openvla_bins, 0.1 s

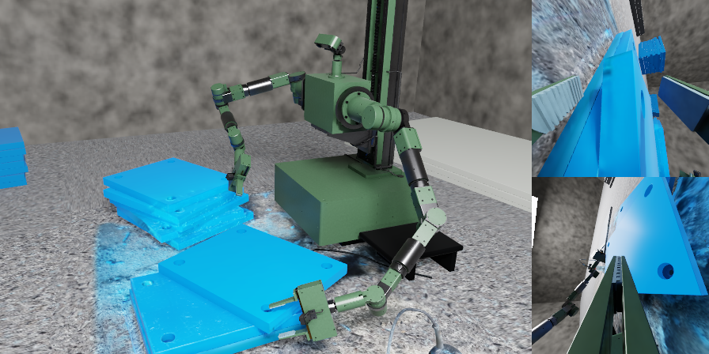R -104 61 1829, 4 67 -74, -38 70 61, 0. L 36 411 1338, -95 29 11, -30 -95 -6, 86. Camera 965, 0 -94 -34

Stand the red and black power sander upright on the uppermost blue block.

128 124 130 128 128 128 0 130 128 128 128 128 128 255
